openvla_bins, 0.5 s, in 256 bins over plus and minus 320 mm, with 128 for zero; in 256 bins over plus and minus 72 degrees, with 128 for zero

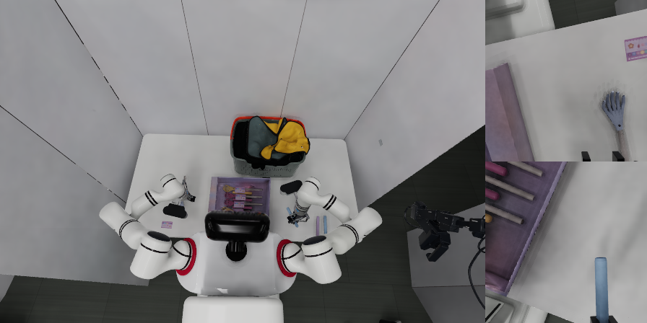R 243 277 1193, 0 55 83, 93 -30 20, 11. L -264 183 1253, 0 30 96, -97 -24 7, 28. Camera 1292, 0 -46 -89

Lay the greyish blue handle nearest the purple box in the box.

72 121 132 114 81 69 0 112 131 145 131 122 108 114
